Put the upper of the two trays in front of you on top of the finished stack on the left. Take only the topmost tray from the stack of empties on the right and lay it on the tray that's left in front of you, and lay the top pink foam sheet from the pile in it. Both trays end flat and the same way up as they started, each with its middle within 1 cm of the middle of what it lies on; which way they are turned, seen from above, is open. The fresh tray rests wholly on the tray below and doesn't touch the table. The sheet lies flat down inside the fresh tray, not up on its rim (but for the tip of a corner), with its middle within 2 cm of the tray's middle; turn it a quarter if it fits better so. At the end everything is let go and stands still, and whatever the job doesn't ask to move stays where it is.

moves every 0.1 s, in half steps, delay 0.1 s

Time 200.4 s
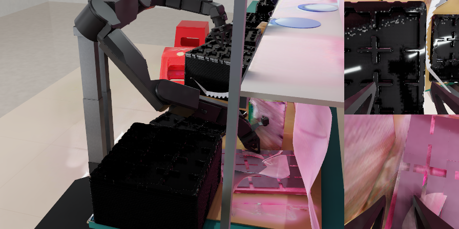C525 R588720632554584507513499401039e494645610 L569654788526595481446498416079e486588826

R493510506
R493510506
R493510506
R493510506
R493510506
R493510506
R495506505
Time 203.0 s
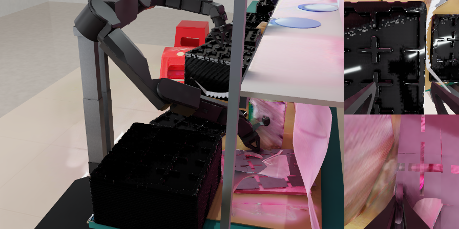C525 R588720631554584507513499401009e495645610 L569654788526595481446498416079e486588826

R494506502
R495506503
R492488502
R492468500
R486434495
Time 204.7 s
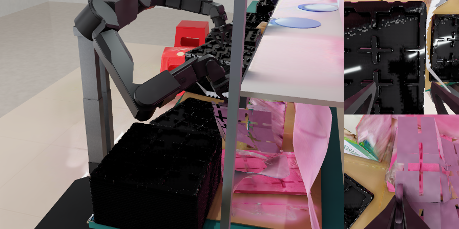C525 R554662632550586491511484402008e478636582 L569654788526595481446498416079e486588826

R421412546475460490493
R433438543481466493493
R445452535486472495493e523410477
R468472519495486497493e511448489
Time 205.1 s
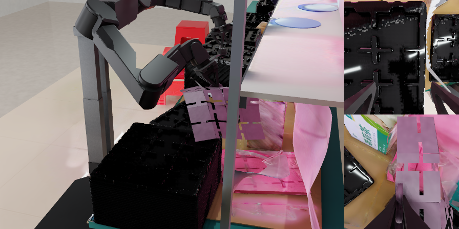C525 R542651638553584490530471409008e482620576 L569654788526595481446498416079e486588826

R486480508497492497493
R493488504
R492490502
R493490504
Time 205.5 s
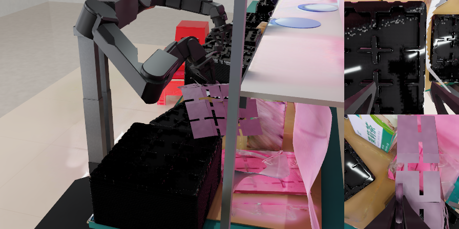C525 R541649639554583490532469410008e484616575 L569654788526595481446498416079e486588826

R492490502
R493490504
R493490504
R493490504
R493490504
R493490504
R496492501
R498494501
R500494500
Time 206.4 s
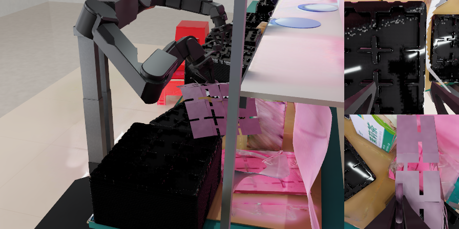C525 R540649639555583491532469411008e484616575 L569654788526595481446498416079e486588826

R500494500
R500494500
R500494500
R500494500
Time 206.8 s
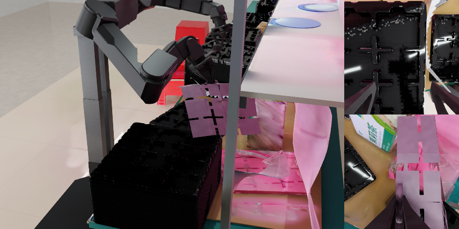C525 R540649639555583491532469411008e484616574 L569654788526595481446498416079e486588826

R500496500
hold
hold
hold
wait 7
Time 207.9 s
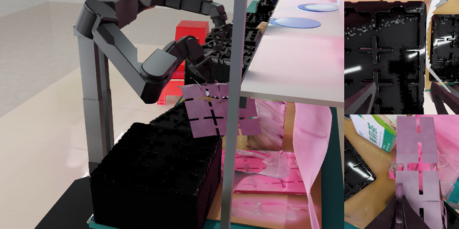C525 R540649639555583491533469411008e484616574 L569654788526595481446498416079e486588826

hold
hold
hold
hold
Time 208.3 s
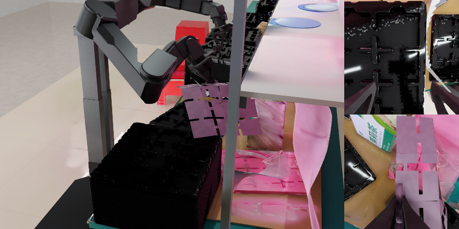C525 R540649639555583491533469411008e484616574 L569654788526595481446498416079e486588826

hold
hold
hold
hold
hold
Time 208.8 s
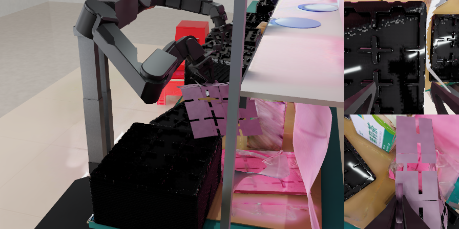C525 R540649639555583491533469411008e484616574 L569654788526595481446498416079e486588826

hold
hold
R506498521502484499493
R514498544504468501493
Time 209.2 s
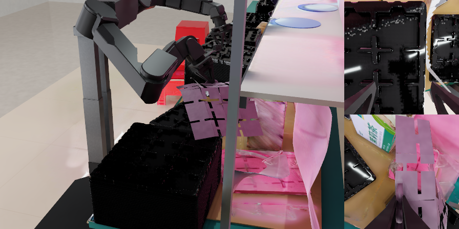C525 R540649641555584495537470412008e484615574 L569654788526595481446498416079e486588826

R521496556507460502493
R530496564507456502493e527462509
R537498567507456502493e536458517
R536500565501454502493
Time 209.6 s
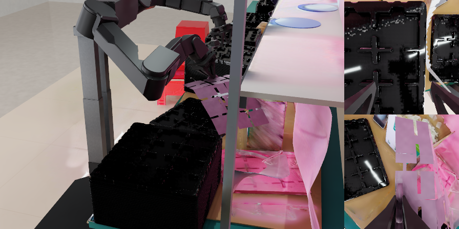C525 R543647655552583519566475429008e487612576 L569654788526595481446498416079e486588826

R535512576502460506493
R538514581503464505493
R546510602501472504493
R552510608499482502493
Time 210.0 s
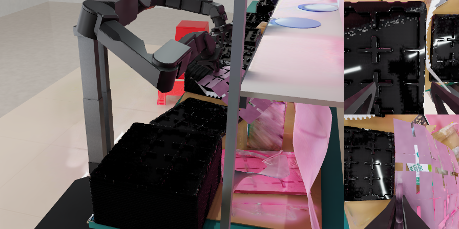C525 R549647672542583535584479450008e496608584 L569654788526595480446498416079e486588826

R545516612499484502493
R539522599499486502493e556516591
R524538564497492503493e532526564
R511550542499498502493
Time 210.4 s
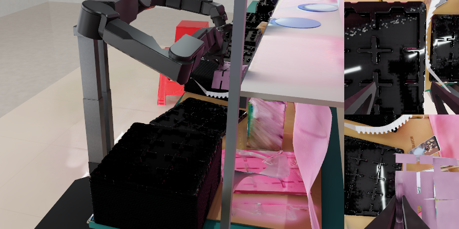C525 R555648693539583540589477461008e507610599 L569654788526595480446498416079e486588826

R480576532
R461596531498500507493
R431606545501496512493
R419598555503496512493
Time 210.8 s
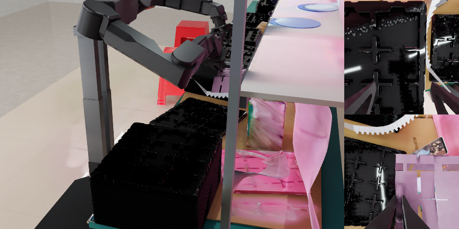C525 R552661697538584540589479459008e507618604 L569654788526595481446498416079e486588826

R407592562503494512493
R402592566506492513493
R404594565507494512493e468594542
R408596558506496513493e462596543
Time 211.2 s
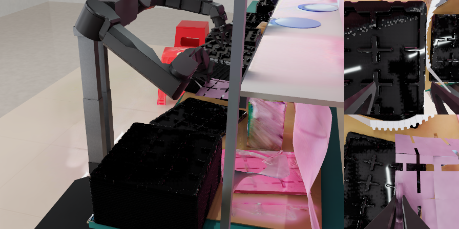C525 R538677707534584543590484460008e504631610 L569654788526595481446498416079e486588826

R408604558506496515493
R421604552503496510493
R429610544501500510493
R432614539501500510493
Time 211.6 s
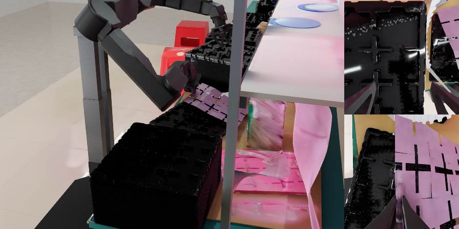C525 R523694717528583548592492461008e497645617 L569654788526595481446498416079e486588826

R435610536499500513493
R442604532499500513493
R452586529500500508493e458550536
R452576523498500507493e459546532
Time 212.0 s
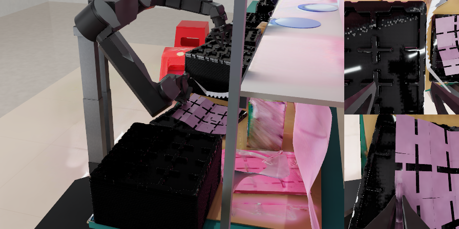C525 R514711723524584549592497461008e491655623 L569654788526595481446498416079e486588826

R451558526500500508493
R462540527
R469528523
R466526520
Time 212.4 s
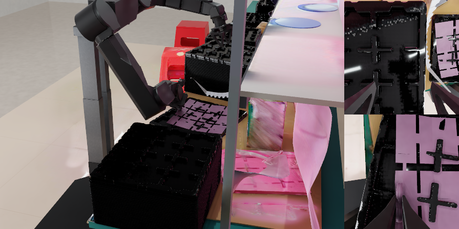C525 R509717726522584550592499460008e487659626 L569654788526595481446498416079e486588826

R472522512
R478518510
R481516507
R481516507
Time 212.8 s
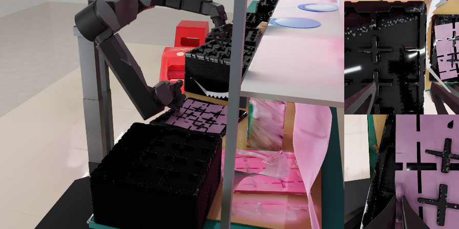C525 R508718727522584550592500461008e486660627 L569654788526595481446498416079e486588826

R482514509
R481514507
R481514507
R482514509
R482514509
R481514507
R482514509
R482514509
R481514507
R481514507e516490514
R481514507e539470521
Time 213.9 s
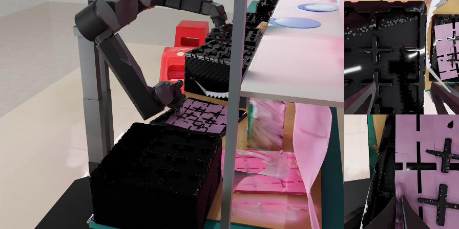C525 R507719727522583550591501458008e488658628 L569654788526595481446498416079e486588826

R488510507496494499493e554454525
R502500506497496495493e557448528
R495500505497494497493e552450532
R486500508498492499493e541458530
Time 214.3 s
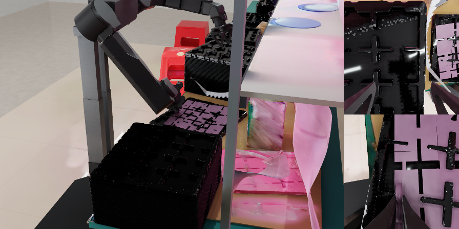C525 R507720727522584549591501458008e496652631 L569654788526595481446498416079e486588826

R486500510498494499493
R486500510
R486500510
R488502507
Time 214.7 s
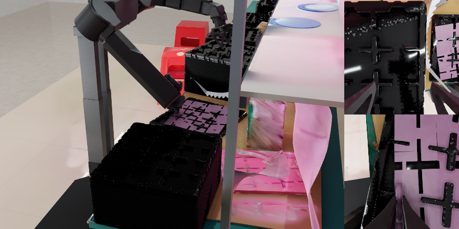C525 R507720727522584549591500459008e500648633 L569654788526595481446498416079e486588826

R488502507
R489500507
R489500507
R489500507
R489500507
R489500507
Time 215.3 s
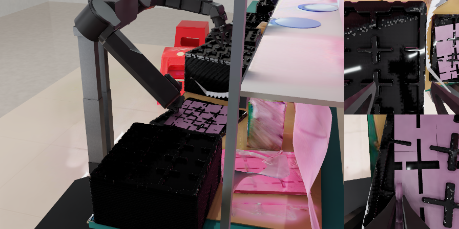C525 R506720727522584549592500460008e500648634 L569654788526595481446498416079e486588826

R491500506
R495500503
hold
hold
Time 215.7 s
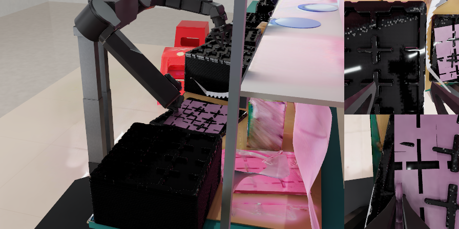C525 R506720728521584549592500461008e500648634 L569654788526595481446498416079e486588826

hold
R498500501502506499493
R498500501501512498493
R490500503502516499493
R483502507502518501493e465538499
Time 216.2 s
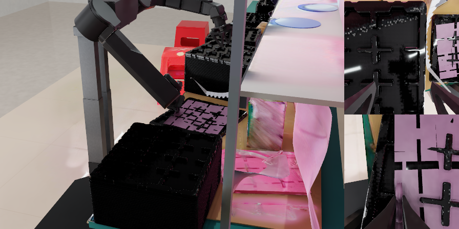C525 R507720727527584547588498453008e498649635 L569654788526595481446498416079e486588826

R486500508502514501493e467536499
R487500506503514505493
R499498498501508502493
R504498499
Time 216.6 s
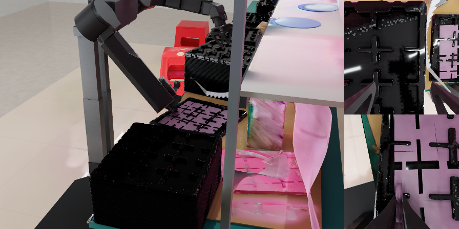C525 R504720728530584546585498447008e494654635 L569654788526595481446498416079e486588826

hold
hold
R501500498502502499515
R501500498502502499515
R499500498501502502512
